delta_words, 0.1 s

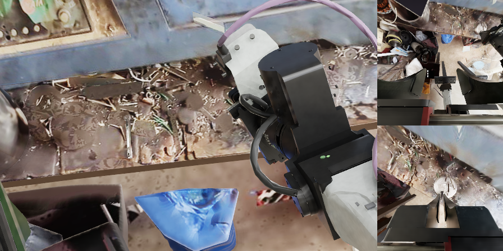R -25 671 260, -42 67 61, 82 -1 57, 9. L -258 407 73, -10 87 49, 98 0 22, 87. Camera 714, -17 92 36, 98 18 0

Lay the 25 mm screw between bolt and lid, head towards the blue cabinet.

R up 2 near 1 tipaway 0 close 9 L right 0
